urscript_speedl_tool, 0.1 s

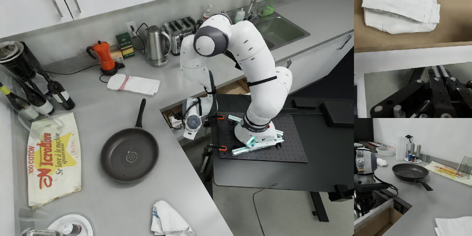R 108 1068 656, 8 87 48, 90 -26 34, 0. Camera 1218, 0 83 56, 100 0 0

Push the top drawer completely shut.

speedl(in_tool([0.152, -0.018, 0.148, 0.11, 0.49, 0.12]), a=5)
rq_move(255)
